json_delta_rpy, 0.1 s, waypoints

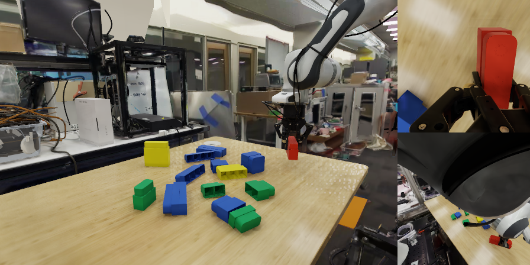R 564 -272 76, 0 -1 -100, -79 -61 1, 32. Camera 106 499 316, 79 -58 -21, -59 -81 -1

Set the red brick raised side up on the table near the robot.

{"arm": {"position": {"x": -37.9, "y": 20.1, "z": 1.3}, "rotation": {"roll": 0.8, "pitch": 0.1, "yaw": -6.5}, "grip": 0.00}}
